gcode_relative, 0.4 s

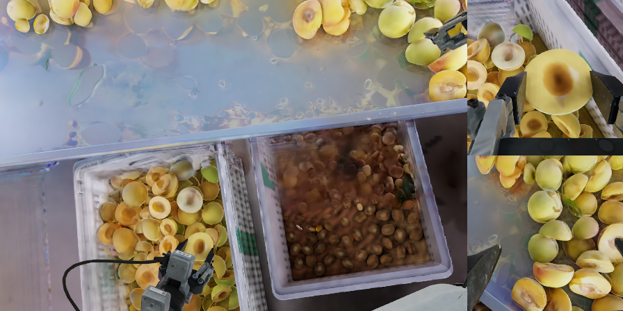R 424 -337 542, 55 14 -82, 24 -97 0, 101. L 317 241 314, 57 -35 -74, -67 -73 -17, 53. Camera 135 -67 1249, 32 17 -93, -39 -88 -29

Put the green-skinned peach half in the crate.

T2 G91 G1 X2.4 Y25.9 Z-31.7 A-1.5 B8.0 C13.4 S48.6
